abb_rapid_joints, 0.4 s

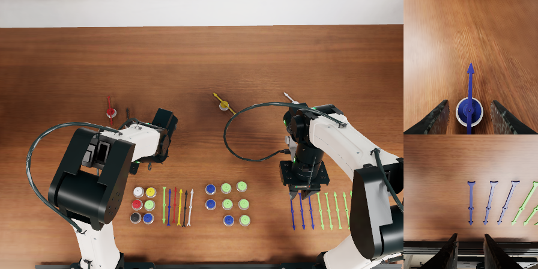R joints 10 101 60 -72 -4 9, 193 -199 67, -40 -1 -92, 1 -100 1, 23. L joints -18 115 55 -35 -51 -97, 316 278 24, 20 74 -64, 97 -25 1, 39. Camera 9 28 897, 38 1 -92, 0 -100 -1
T_ROB_R: MoveAbsJ [10.1,100.7,59.5,-72.0,-3.7,9.4], vmax, fine, tool0;
T_ROB_R: g_MoveTo 23.3;
T_ROB_L: MoveAbsJ [-18.4,114.5,54.5,-35.1,-50.8,-96.8], vmax, fine, tool0;
T_ROB_L: g_MoveTo 39.3;

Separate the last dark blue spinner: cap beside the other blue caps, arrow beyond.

T_ROB_R: g_MoveTo 24.5;
T_ROB_L: MoveAbsJ [-18.1,115.4,53.6,-33.0,-50.4,-94.5], vmax, fine, tool0;
T_ROB_L: g_MoveTo 40.1;
